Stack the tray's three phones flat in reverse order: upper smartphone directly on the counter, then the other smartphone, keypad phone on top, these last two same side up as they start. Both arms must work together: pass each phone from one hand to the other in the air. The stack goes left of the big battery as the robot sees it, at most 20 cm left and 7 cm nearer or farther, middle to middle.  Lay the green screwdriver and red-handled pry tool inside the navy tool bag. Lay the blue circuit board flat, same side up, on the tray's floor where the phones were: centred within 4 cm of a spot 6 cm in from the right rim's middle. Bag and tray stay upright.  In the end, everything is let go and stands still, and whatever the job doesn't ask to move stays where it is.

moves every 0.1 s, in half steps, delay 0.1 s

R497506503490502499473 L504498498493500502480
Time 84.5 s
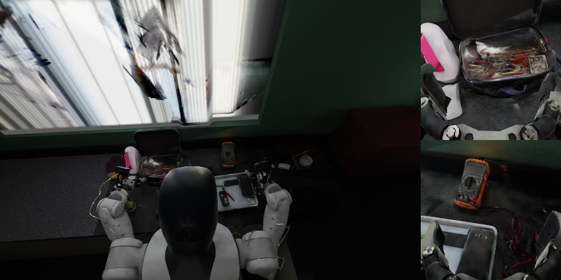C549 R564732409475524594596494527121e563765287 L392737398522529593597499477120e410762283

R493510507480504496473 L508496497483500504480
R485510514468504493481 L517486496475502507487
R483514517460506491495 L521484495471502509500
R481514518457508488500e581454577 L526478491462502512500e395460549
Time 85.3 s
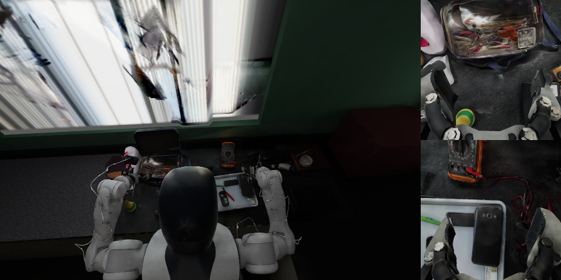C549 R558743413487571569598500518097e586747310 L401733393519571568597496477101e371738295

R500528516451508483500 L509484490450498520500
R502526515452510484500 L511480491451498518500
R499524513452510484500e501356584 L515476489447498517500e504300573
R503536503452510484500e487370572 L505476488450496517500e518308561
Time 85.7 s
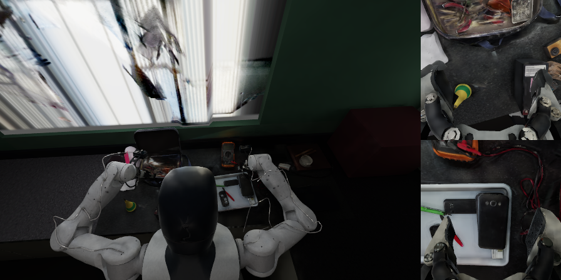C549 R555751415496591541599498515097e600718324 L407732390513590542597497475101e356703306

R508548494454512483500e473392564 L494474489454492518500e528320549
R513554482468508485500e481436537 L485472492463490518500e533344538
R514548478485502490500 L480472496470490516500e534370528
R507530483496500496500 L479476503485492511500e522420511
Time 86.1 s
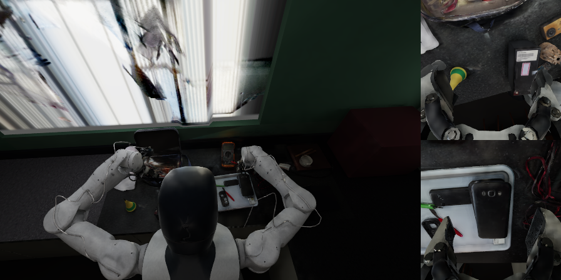C549 R556761411506599516599492511097e597701334 L410730387508598519597497475101e359682315

R502512491 L485484508500496506500
L496496502
hold
hold
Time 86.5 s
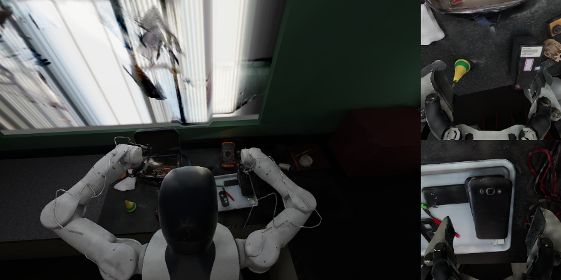C549 R556764410507599515599491511097e597702334 L408727388504599516598500478101e361673316

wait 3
R502528491493500499500
R502558483486500498500
R499570483486500498500
R495566490493500499500
R497548495e495494506
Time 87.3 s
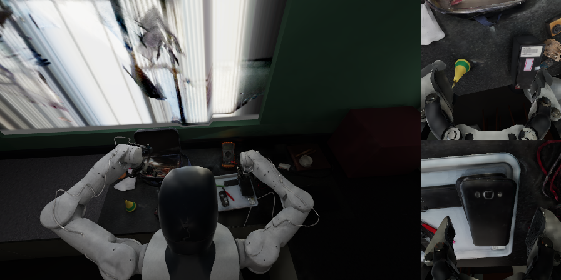C549 R557774408508599509599491511097e596704335 L408727388504599516598500478101e361673316

R497534495e496486507
R501510501
hold
R497498503
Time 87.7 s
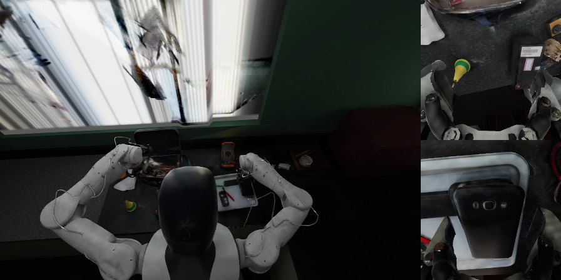C549 R557780407509599508599491511097e596703335 L408727388504599516598500478101e361673316

R497498503
hold
hold
hold
R499502499500500500460
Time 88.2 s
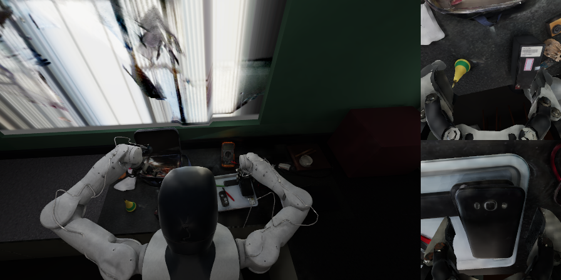C549 R557780407508599508599491511097e596703336 L408727388504599516598500478101e361673316

R496502499500498500460
R496502499499498501460
R499502499499500501460
R501500499500500500460
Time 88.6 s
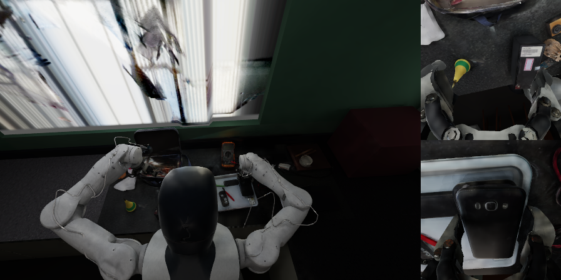C549 R556780407508599507599491512074e595703336 L408727388504599516598500478101e361673316

R501500499500500500460
hold
R501490499 L506500502501496496500
R501478499 L513500503502490494500
R497450503501502501490 L514502505502488491500
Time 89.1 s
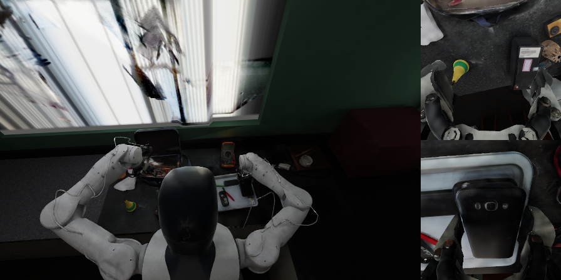C549 R556779406508599507599491512074e596703336 L409727388505598517598498480101e361673315

R493428505506504502490 L514502505504488490500e500486492
R472416507513516512490e516460485 L519502506506482487500e498486487
R453416504520528523490e521466476 L520498507508478485500
R445434502524532527490 L529500510507472480500
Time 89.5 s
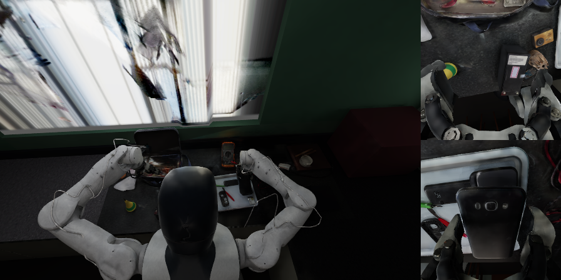C549 R552766406502599511600498502074e598698334 L413728389512597521599490491101e360672314

R441450501526534528490 L535502512508468475500
R436462497523534528490 L538502512510468477500
R436464497524536530490 L538502512510468477500
R440462498526538525490e509416478 L539502510510468474500
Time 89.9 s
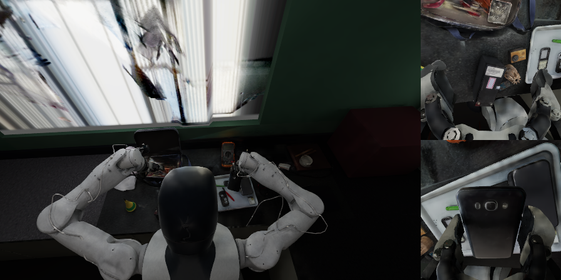C549 R539757407486595529596520479074e602696328 L421728392522592532595473513101e358676312

R439458502529546528490e507444483 L537504509510468474500
R431454503527552532490e502482494 L536504508508468475500
R421454502528554535490e496502507 L537504509508468475500
R411456504528556538490 L531502514510468480500
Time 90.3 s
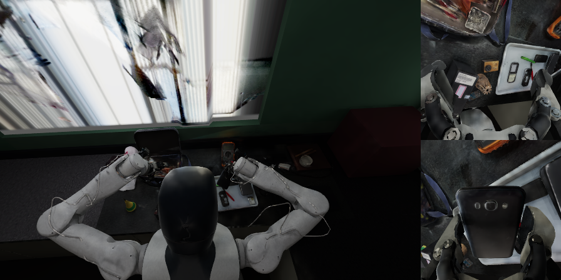C549 R527751408479586546584540464074e602689327 L430728395530584545582453532101e357679311

R403456504526558540490 L533504511510468477500
R394460508524560540490e445506568 L537504509510468477500
R393466509521558537490e423506587 L536504508510470477500
R389470514518550534490e402512595 L540504509510470477500
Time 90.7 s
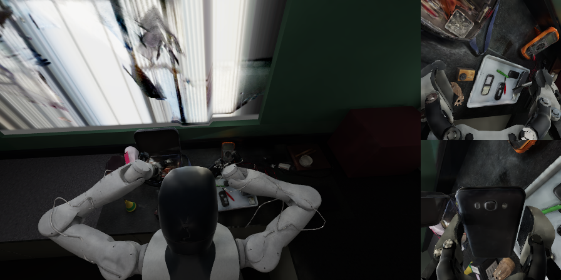C549 R511743412480571568556565448074e596691335 L437728398531574559562437546101e357682311

R388476518513538530490 L540506509508470475500e510500522
R404476524511532526490 L542506507508470475500e514500529
R413478522511528523490 L537506509510470477500
R434484517511522518490 L542506507510470477500
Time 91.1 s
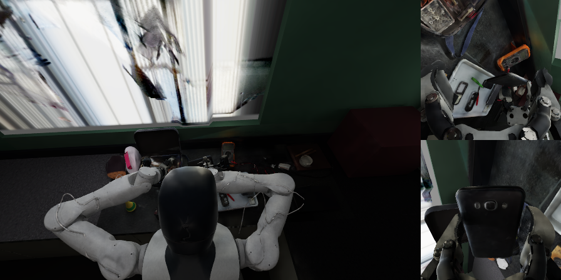C549 R491738416488560579524579444074e576693351 L445728402528563572537424553101e359683316

R448486513508516512490 L543506506508470475500
R467490510505512510490e454480515 L547506510508472475500
R476490508505508507490e468470509 L548510516508470475500
R492490506 L548516527506474478500
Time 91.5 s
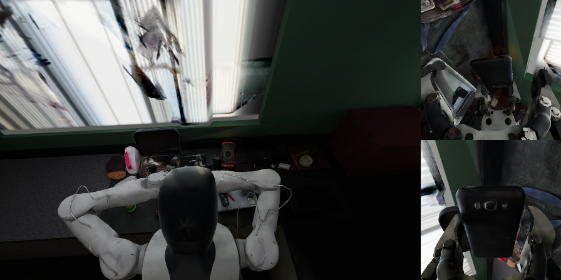C549 R482736418492555583509583445074e564693356 L453728405520553583509415552101e365686325

R497492503 L549520535505480483500
R500496500 L539522540502490491500
R500496500e496466499 L534524541
R499496501e494458498 L524520540e530524524
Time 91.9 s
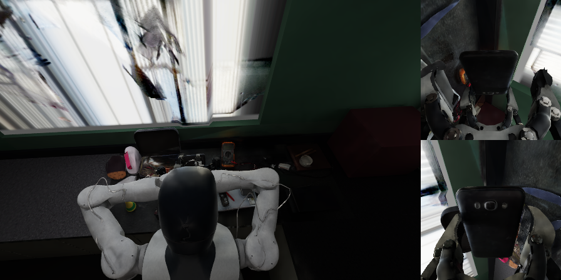C549 R481736418493555583509584446074e563691356 L461731412515549586495414550101e375690336

R500490503 L522520536e528524522
L514512520
L506504508
hold
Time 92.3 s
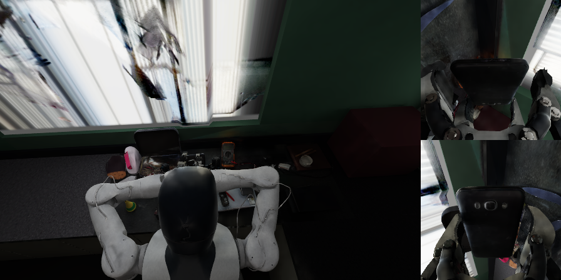C549 R481735419493554584509584447074e562687356 L465734417515549586494414550101e379693339

hold
hold
L503502500501500499460
L501502499501498499460
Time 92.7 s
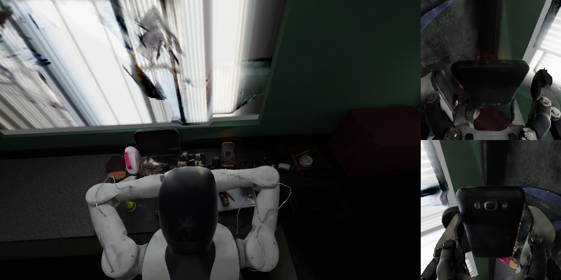C549 R482735419493554584509584447074e562686356 L465734418515549586494414550095e379693339

L503502497500498500460
L501500499500500500460
L501500499500500500460
L501500499500500500460
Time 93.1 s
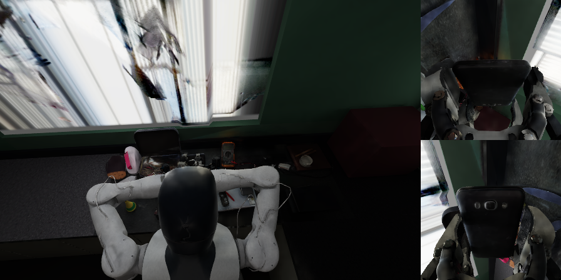C549 R482735419493554584509584447074e562686356 L465735418514549586494414550083e380694340

R497502500500500500519
R499500501500500500519
R500500500500500500517
R501500501500500500506
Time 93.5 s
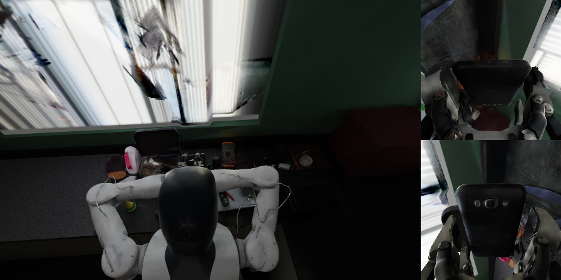C549 R481735418493554584509584447087e562686356 L465735417514549586494414550083e380694340

R501500501
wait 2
R510498495
R519494490
R537484479 L497500497500502500490
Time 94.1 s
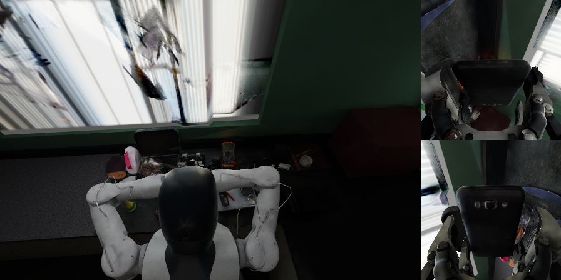C549 R482735418492554584509584446089e564685355 L465735417514549586494414550083e379694339

R552478471e548462476 L494500495500504503490
R570488466497486489500e578456457 L488498495499504504490
R583496467494472476500 L490496496499504504490
R584512475493466469500 L484496494499506507490
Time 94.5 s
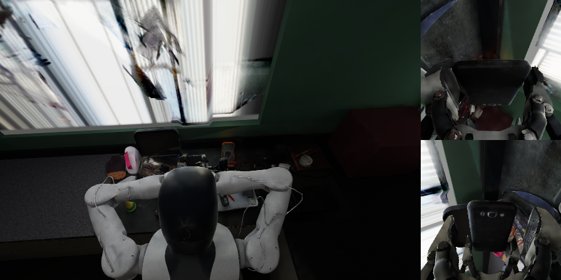C549 R493732412489556582518582446089e575680349 L464735416516550585497414551083e378693338

R571520483491462468500 L482496490499510507490
R566526489490462467500 L466496481497516513490
R565526491491464468500 L454496470494522519490
R566528492488462468500 L437492460493530526490
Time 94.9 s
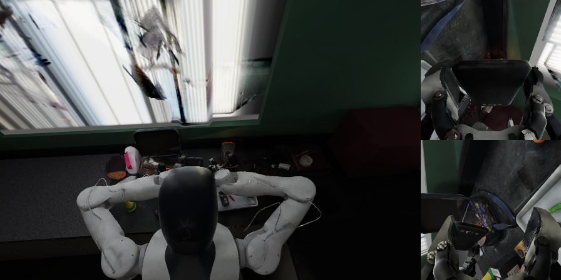C549 R507737409481565573552570451089e592678336 L460735412520553582509415553083e372690333

R568528493485462468500 L428492452491538532490
R571526499484466470500 L418488451492538533490
R569528500481466470500 L416488450492538533490
R570528503478466470500 L418490448491538532490
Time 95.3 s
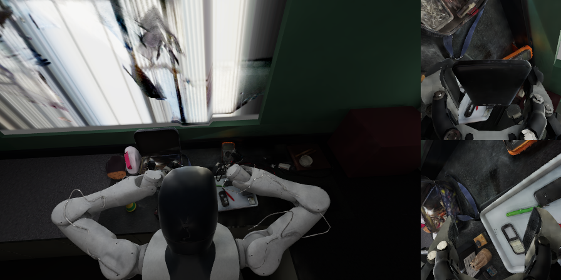C549 R519743407478578559580549465089e600678327 L446735401529565570543425551083e360685317

R573526506478466470500 L419492450488536532490
R573526506477468469500 L422498449485536532490
R571528507475468467500 L425500449485536532490
R570528509475468467500e453438525 L426506448481536531490
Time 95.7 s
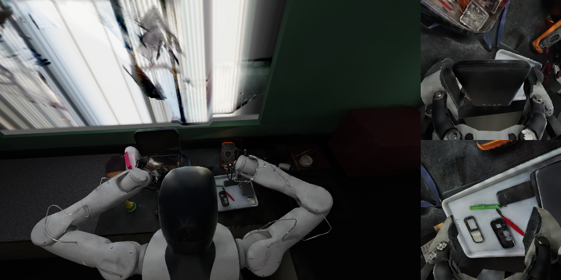C549 R533749407483591539595525482089e599673326 L430735389531578554573444539083e353683302

R573528508473468468500e447446533 L430512449479534530490
R574528510474468466500 L430518446475534531490
R571530510474468466500 L436520446472534531490
R557542505477474472500 L439522448472532529490
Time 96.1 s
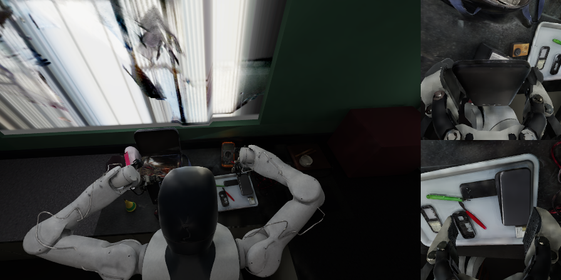C549 R547754408497598518600502504089e590664332 L416738377523592531592469524083e352681297

R547552504482480478500 L443524450472532529490
R527552500489490488500 L443536450471532530490
R510544501 L446546449469532529490
R501526499e505520507 L458578460470524519490
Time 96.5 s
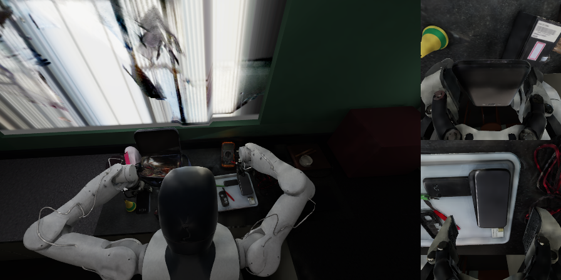C549 R554763408508599508598491516089e583665338 L404744365507600506600493503083e353678300

R501510499e507514501 L471602472472516513490
L483600483476506506490
L494584492483500501490
L497558497490498499490
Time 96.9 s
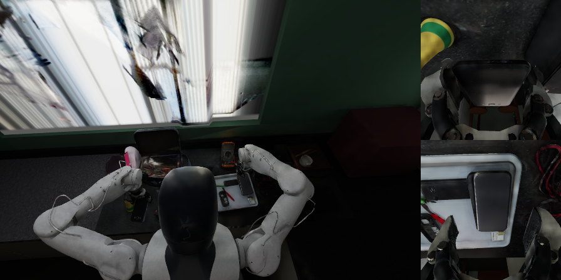C549 R554765408509599508598490516089e584667339 L399761361500599489600499493083e356678307

L497542495492500500490
L499520499
L499508499
hold
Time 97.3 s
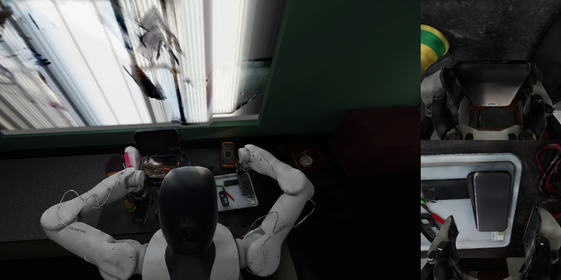C549 R554765408509599508598490516089e584667339 L399768360500599485600499493083e357679311

hold
R499530499 L497512500
R499560499499498501500 L496522502
R501572496 L497540500
R503566497 L497554500500498500490
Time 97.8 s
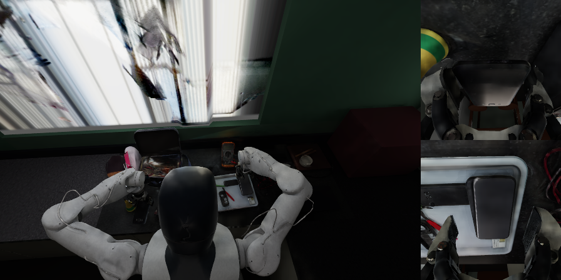C549 R554773408508599508598491517089e584670341 L399771361500599486600499493083e357680312

R500548497 L498554496
R499534499e503526508 L497548495
R499516501e504516504 L498536496
R499506499 L498526496
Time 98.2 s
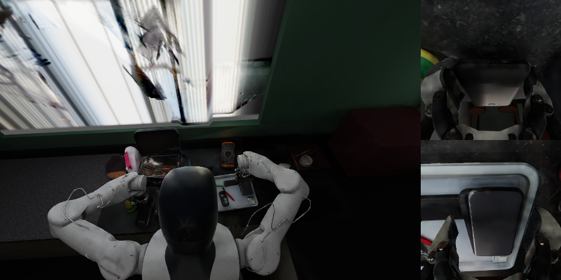C549 R554781408508599507598491518089e583675343 L398781361500599486600499494083e358683314

L499514499
L499506499
L500502500
hold
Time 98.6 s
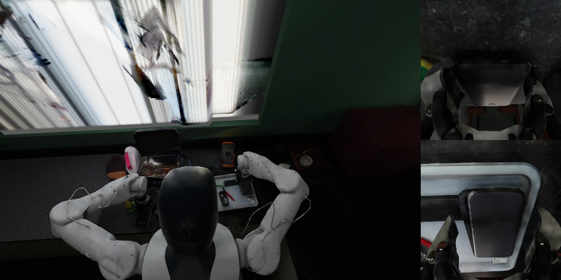C549 R554782408508599507598491517089e584676343 L398783361500599485600499494083e359684315

hold
R499498501500498500460 L499500501500498500515
R499498501501498501460 L499500501500498500515
R500498503500500500460 L500500500500500500513
R500500500500500500460
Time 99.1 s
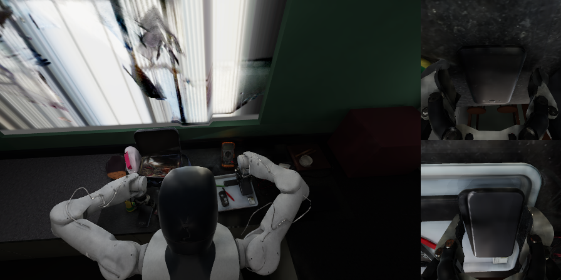C549 R554782408508599507598491518071e584676343 L398783361500599485600499494095e359684315

R500500500500500500460
R499500499500498500460
hold
hold
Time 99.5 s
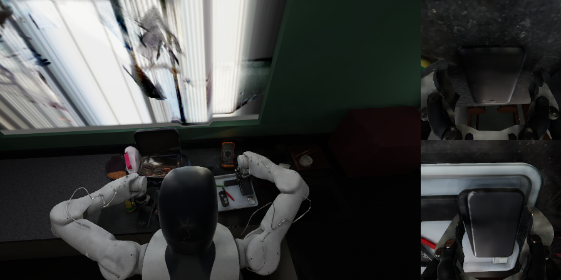C549 R554782408508599507598491518071e584676343 L398783361500599485600499494097e358683315

R500488500 L500476500503500500500
R500476500 L500452500508500500500
R497450503501504501490 L499420504514500499500
R496432502504506504490 L499400504516500500500
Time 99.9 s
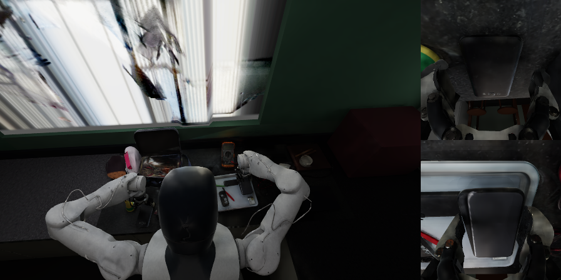C549 R554778408508599507598491518071e584674342 L398777360500599488600499494097e357682311

R472420502514518515490 L506388514521496497500
R452418500520530523490 L512386519524492492500
R440434498523534528490e555518453 L527400532526482486500
R438450498523536531490e557536457 L540414546529474480500
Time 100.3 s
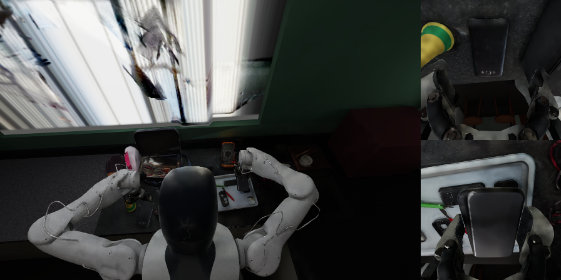C549 R548764408499599517600501501071e591671335 L400756362504600502600496499097e353679301

R434462493522536533490 L544434550528472477500
R437464492523536531490 L546450551527470476500
R436464494523536531490 L545458548525470474500
R436466494520538531490 L545462548524470473500
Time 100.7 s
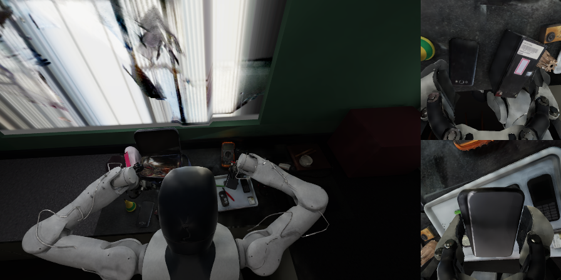C549 R536755408486592536594525475071e600679328 L410744373518595524596477517097e352680296

R432466496520538531490 L545464546523470475500
R429468498520536529490e496514510 L547466544521470476500
R424468502522538530490e482498527 L546470541520468475500
R421468505520538529490 L548474540517468475500
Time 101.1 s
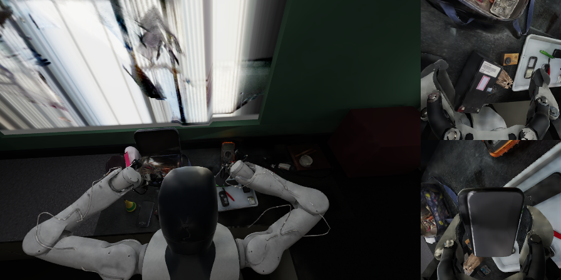C549 R522748409479581556575550456071e601686328 L421737383528585545583455533097e352682296

R415472508517538529490 L550480534515468474500
R409472512517538529490 L551482532515468474500
R400474516516536527490 L553488528513468474500
R395476522514536529490 L554490527511468472500
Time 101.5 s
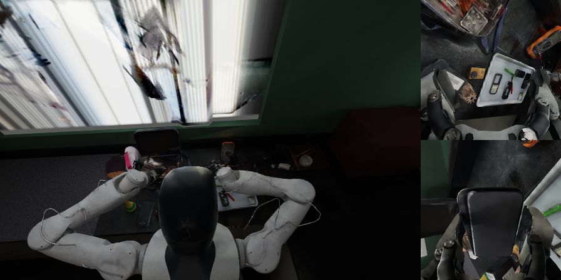C549 R506741412483567572546570446071e590686340 L431732391530572562562436545097e353683301

R404478524513532528490e397524571 L554494524510468474500
R412482521511530523490e399522557 L554496524508468473500
R433486515508524518490 L557496524508468473500
R444486512506516514490 L555498522508466473500
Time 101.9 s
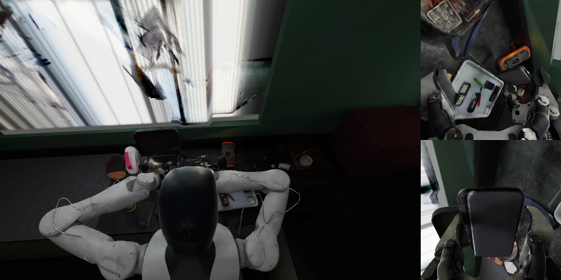C549 R488737417490557581519581445071e571688353 L442730398526561575534422552097e357684312

R467490510505512510490 L558498522508468473500e543526575
R478494507503508505490e466478508 L558500525508468473500e550534576
R489498503e480468501 L557508535507472474500
R497494503 L559516542504478480500
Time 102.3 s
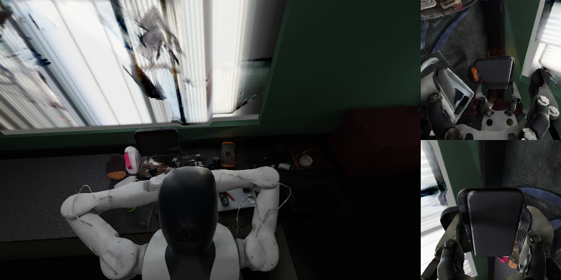C549 R482735418493555583509584446071e562688356 L454728404518551584504414551097e366688326

L544520547502488489500
L535522545
Re494468495 L522522544
Re491462495 L524524540
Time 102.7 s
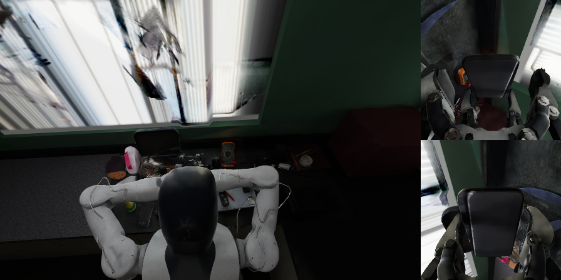C549 R481735418494555583509584446071e561685356 L463732413515548586495413549097e376692337

R500494503 L513514525
L502506510
hold
hold
